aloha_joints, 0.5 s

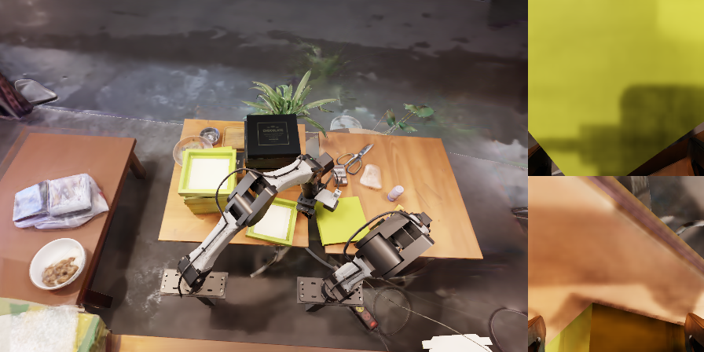R joints -53 93 43 -44 -23 84, 185 -355 16, 27 29 -92, -68 73 3, 86. L joints -47 141 115 -58 18 67, 298 -177 9, -17 -28 -94, -91 42 4, 86. Camera -162 10 1000, 51 1 -86, 5 -100 3
[-0.816, 2.461, 2.003, -1.020, 0.320, 1.162, 0.87, -0.924, 1.618, 0.749, -0.772, -0.402, 1.458, 0.88]

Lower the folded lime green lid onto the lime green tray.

[-0.870, 2.213, 1.608, -0.744, 0.279, 0.866, 0.70, -0.868, 1.777, 0.917, -0.863, -0.371, 1.190, 0.70]
